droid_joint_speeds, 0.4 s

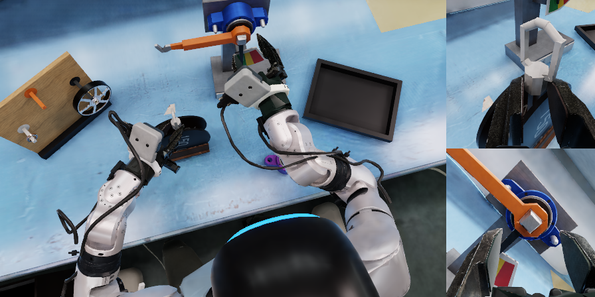R joints -43 -28 31 -42 -8 73 -8, 379 -74 246, 99 14 -1, 11 -71 70, 51. L joints -15 38 -1 -35 -40 46 -17, 306 83 149, 71 -64 -30, -67 -74 1, 18. Camera 80 40 720, 27 -6 -96, -23 -97 0

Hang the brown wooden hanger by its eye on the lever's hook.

[0.30, -0.46, 0.10, -0.07, -0.07, -0.50, 0.02, 0.49, -0.57, 0.18, 0.02, 0.69, -0.02, -0.04, -0.44, 1.00]
